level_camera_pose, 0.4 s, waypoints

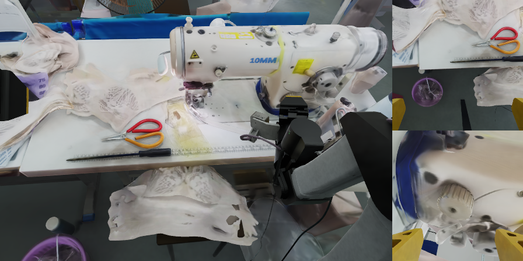R 276 461 380, 32 15 94, -23 -95 23, 62. L -285 246 200, -2 87 49, 100 -1 6, 94. Camera 554, 4 83 56, 100 -4 0
R569615345532515594477405523062 L429562300498587549600499506094

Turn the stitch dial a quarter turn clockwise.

R569616345531515594477406523062 L429561300498587549600499506094
